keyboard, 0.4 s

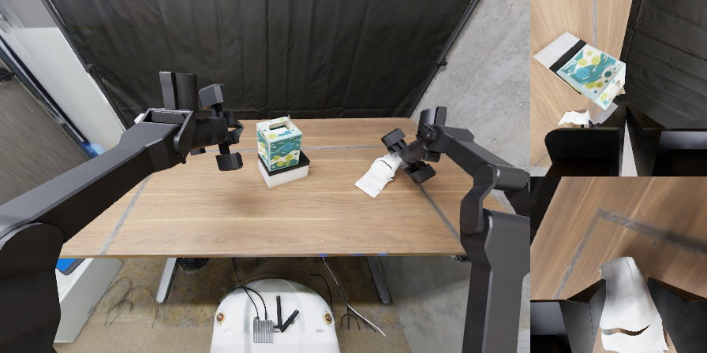R 473 471 524, 16 80 58, 51 44 -74, 42. L -68 271 433, 47 40 79, -18 -83 53, 0. Camera 545, -1 72 69, 100 1 0

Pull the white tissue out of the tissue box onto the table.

R> f1 x42
